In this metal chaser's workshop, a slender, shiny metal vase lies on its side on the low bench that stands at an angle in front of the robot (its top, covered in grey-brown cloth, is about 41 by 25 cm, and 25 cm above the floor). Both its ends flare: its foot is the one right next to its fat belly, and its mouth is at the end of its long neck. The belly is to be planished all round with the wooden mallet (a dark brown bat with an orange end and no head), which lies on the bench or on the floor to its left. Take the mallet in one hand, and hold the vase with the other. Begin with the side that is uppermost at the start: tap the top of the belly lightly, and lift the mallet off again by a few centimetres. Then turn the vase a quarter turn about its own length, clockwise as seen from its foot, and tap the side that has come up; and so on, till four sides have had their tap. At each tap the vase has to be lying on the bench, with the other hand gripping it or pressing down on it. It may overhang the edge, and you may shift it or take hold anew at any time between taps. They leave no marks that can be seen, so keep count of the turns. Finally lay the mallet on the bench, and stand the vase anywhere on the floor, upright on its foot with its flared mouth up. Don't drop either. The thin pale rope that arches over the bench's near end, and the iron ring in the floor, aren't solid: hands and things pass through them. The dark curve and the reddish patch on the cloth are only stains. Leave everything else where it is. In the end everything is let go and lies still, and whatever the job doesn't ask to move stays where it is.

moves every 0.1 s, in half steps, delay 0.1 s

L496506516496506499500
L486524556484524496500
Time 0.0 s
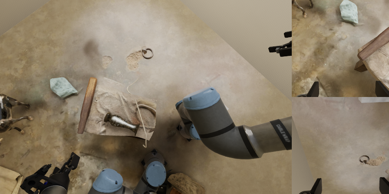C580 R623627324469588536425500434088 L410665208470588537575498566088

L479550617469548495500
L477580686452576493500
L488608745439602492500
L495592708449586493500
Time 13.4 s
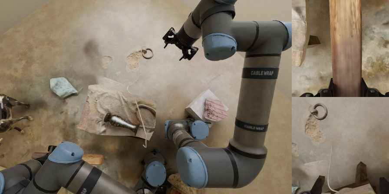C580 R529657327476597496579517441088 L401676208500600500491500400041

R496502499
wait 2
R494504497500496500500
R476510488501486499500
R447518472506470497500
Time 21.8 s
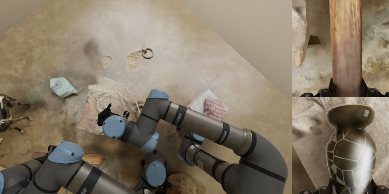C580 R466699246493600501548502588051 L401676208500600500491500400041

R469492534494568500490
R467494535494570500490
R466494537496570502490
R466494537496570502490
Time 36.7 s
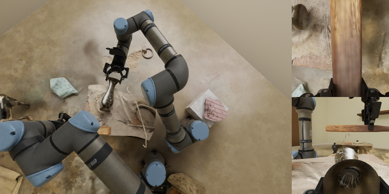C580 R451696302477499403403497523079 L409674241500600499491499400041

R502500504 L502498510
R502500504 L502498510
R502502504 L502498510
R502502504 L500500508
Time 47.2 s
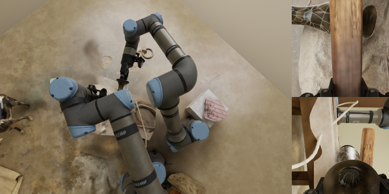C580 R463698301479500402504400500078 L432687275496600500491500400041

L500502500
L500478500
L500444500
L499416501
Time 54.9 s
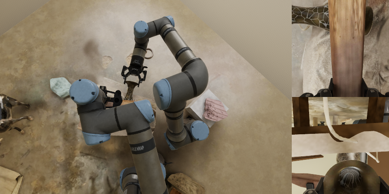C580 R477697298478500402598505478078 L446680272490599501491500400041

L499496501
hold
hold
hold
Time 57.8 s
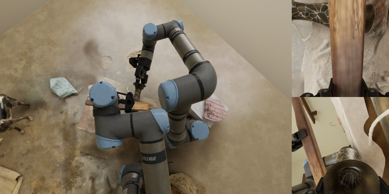C580 R489698295478500402529596494078 L456679270485599501491500400041

R511504500507500525490 L508502497
R510504498507500525490 L508502497
R510504498507500525490 L508502497
R510502498506500522490 L508502497
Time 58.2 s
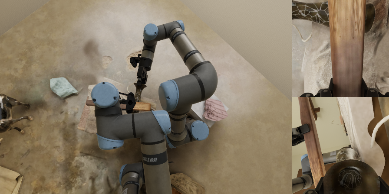C580 R490698295478500402518598496078 L457680270484599501491500400041

R510502498505500521490 L508502497
R510502498505500521490 L508502497
R508502500505500521490 L508502497
R510504498506500522490 L508502497
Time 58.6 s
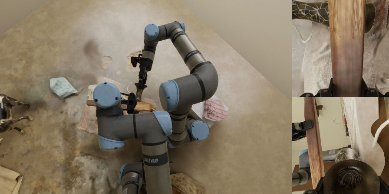C580 R491698294478500402509600498078 L458680270484599501491500400041

R510504498506500522490 L508502497
R508504500506500522490 L507502498500500503490
R506502500505500515490 L506502497
R506502500503500511490 L504502498
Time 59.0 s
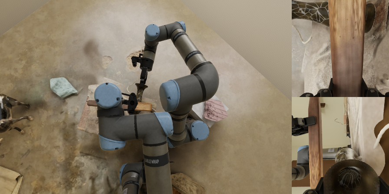C580 R492699294478500402499600500078 L458680270484599501491500400041

R503502500503500506490
hold
hold
hold
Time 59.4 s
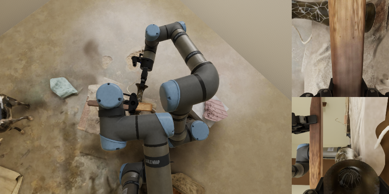C580 R492699294478500402496600501078 L459680270483599501491500400041

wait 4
L500510500
L500522500
L500532500
L500540500
L500544500
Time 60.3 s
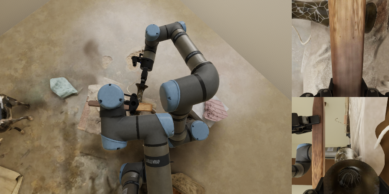C580 R492699294478501402496600502078 L459682270483598502491500400041

L500546500499500499490
L500544500
L500542500
L499536499
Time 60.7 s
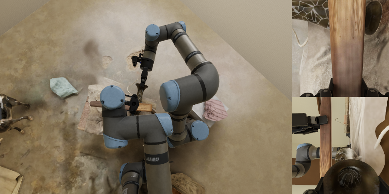C580 R492699294478501402496600502078 L459687270483599501491500400041

L499530499
L499504499
L499478499
L499446499
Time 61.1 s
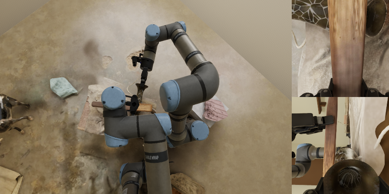C580 R492699294478501402496600502078 L459690270483599501491500400041

L499418501
L499428501
L500446500
L500468500
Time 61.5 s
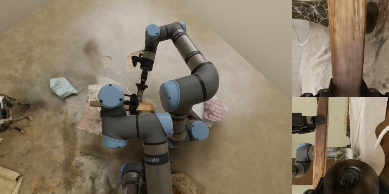C580 R492699294478501402496600502078 L459683270483599501491499400041

L500484500
L500492500
L500496500
hold
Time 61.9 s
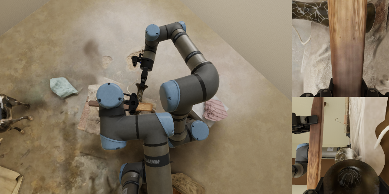C580 R492699294478501402496600502078 L459680270483599501491499400041

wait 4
R503496503 L494500495
R503494506 L491502489501500501490
R505488510 L485502478502500504490
R505484515 L481502471
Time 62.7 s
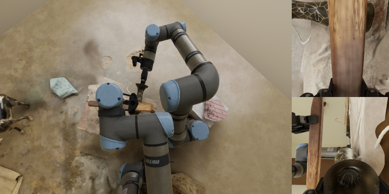C580 R492699294478501402496600502078 L459680269483599501491499400041

R507480525 L478504465500500506490
R510478531 L476504461
R510482536 L474506460500502506490
R511484541 L473506459500502506490
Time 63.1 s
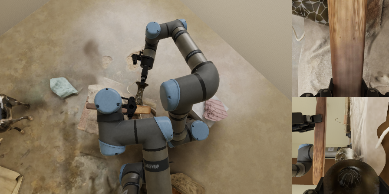C580 R492697297478502402496600503078 L456680265481598501491500400041

R511488543 L473510459502500507490
R512490546 L474512460502500507490
R512492546 L474514460502500507490
R512492546 L476518461502500507490
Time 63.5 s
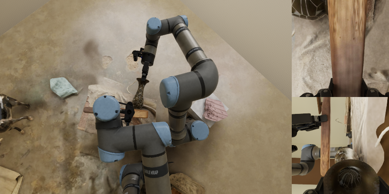C580 R494696302478502402496600503078 L453681260479598502491500400041

R512494546 L477520463
R512496546 L477524463
R512496546 L479528467500500506490
R514496546 L480532468
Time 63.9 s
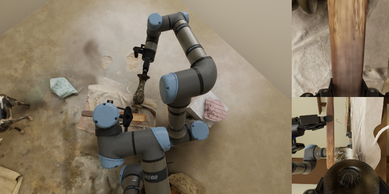C580 R495695307478502402496600503078 L450683256477597502491500400041

R514496546 L481536471500500506490
R514496546 L483538474502500507490
R512498546 L485540478502500507490
R512498546 L488542481502500507490
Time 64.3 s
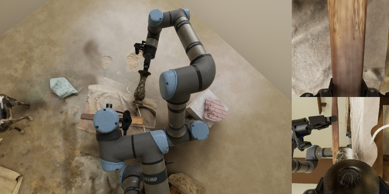C580 R496695313478502402496600503078 L448687253474597502491500400041

R512498546 L490544485
R512498546 L491546486
R514496546 L493548490
R514496546 L494550492
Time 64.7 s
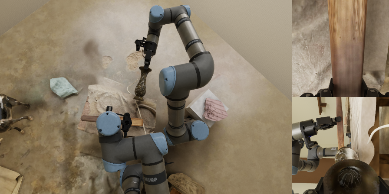C580 R497695319478502402496600503078 L447692251472596503491500400041

R514496546 L497546494
R512498546 L498544496
R512498546 L500538497
R512500546 L499534499
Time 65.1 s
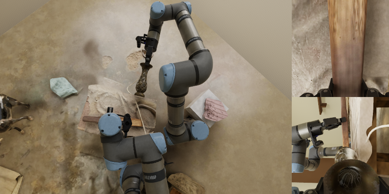C580 R499695324478502402496600503078 L446698250472596503491500400041

R513504545506500497490 L499528499
R513508545514500497490 L499522499
R511514543529502492490 L499518499
R511520543542502490490 L500514500
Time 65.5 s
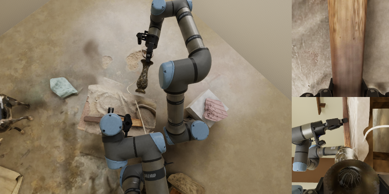C580 R500696329478504402496600505078 L446701250472596503491500400041

R511526541553502487490 L500510500500500500540
R511528538560502485490 L500506500500500500540
R510534534562502484490 L500504500500500500540
R510538528565502484490 L500504500500500500540
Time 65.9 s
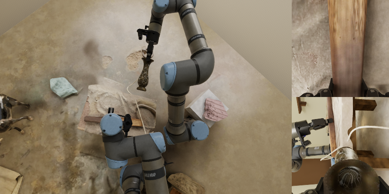C580 R501699334478525406501597525078 L446702250472596503491500400044

R508540524565502484490 L501494499500500500539
R506542520565502484490 L501484499500500500524
R503544514565502484490 L501472499500500500510
R503546511565502484490 L500462500500500500507
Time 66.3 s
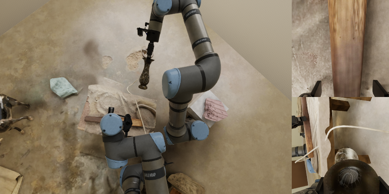C580 R502704338480550416508586550078 L446702250472596503491500400084

R502546510565502484490 L500456500
R502546510566502485490 L500452500
R503546508566502485490 L500452500
R503546508566502485490 L500450500
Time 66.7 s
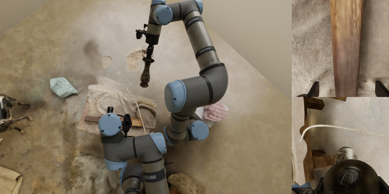C580 R502711339484572433513569571078 L446697250472596503491500400087

R503546508567502483490 L500450500
R503544508567502483490 L500450500
R502544510567502483490 L500450500
R502542510565502484490 L500452500
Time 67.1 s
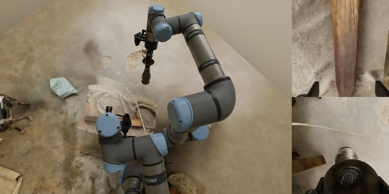C580 R502717340490589456518546587078 L446691250472596503491500400087

R502532507549502488490 L500462500
R502528507546502488490 L500464500
R503524506545502490490 L501466499
R503522506541502491490 L501470499
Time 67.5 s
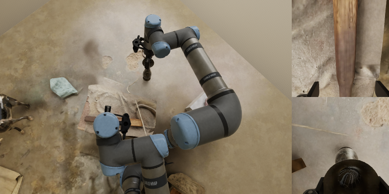C580 R503721341495597477520523595078 L446686250472596503491500400087

R502518504535502492490 L500470500
R502514504530502495490 L500472500
R502512504524502495490 L500472500
R500510503520502496490 L500474500
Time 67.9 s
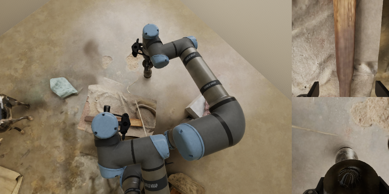C580 R503724342498600492521508597078 L446683250472596503491500400087

R501508501514500497490 L500476500
R501506501510500498490 L500480500
L500482500
R501502501 L500482500
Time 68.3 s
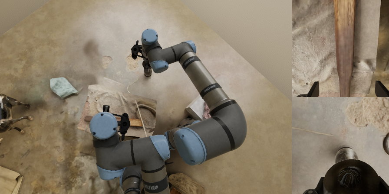C580 R503725342500600499522501598078 L446680250472596503491500400087

L500484500
R500502500 L500484500
L500488500
L500488500
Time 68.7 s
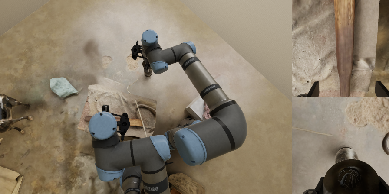C580 R503726342500600500522500598078 L446678250472596503491500400087

L500490500
L500490500
L500490500
L501490499
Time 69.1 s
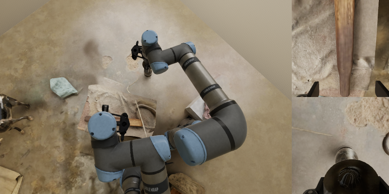C580 R503726342500600500522500598078 L446677250472596503491500400087

L501492499
L501492499
L500492500
L500490500
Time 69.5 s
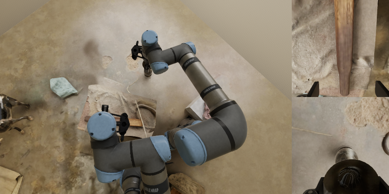C580 R503726342500600500522500598078 L446676250472596503491500400087

L500490500
L500490500
L500492500
L500494500
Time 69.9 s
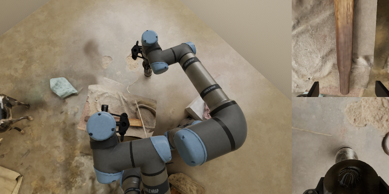C580 R503726342500600500522500598078 L446675250472596503491500400087

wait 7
R500502500
R500504500
R500506500
R500506500
R500508500
R500508500
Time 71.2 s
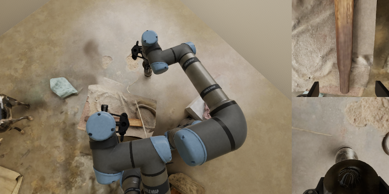C580 R503726342500600500522500598078 L446674250472596503491500400087

R500508500
R500508500
R500508500
R500508500
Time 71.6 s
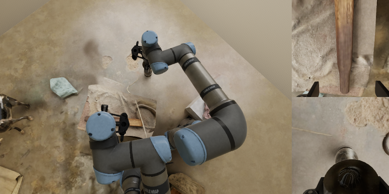C580 R503727342500600500522500598078 L446674250472596503491500400087

R500508500
R500508500
R500510500
R500510500
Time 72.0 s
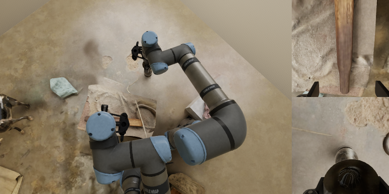C580 R503728342500600500522500598078 L446674250472596503491500400087

R500510500
R500508500
R500508500
R500500500
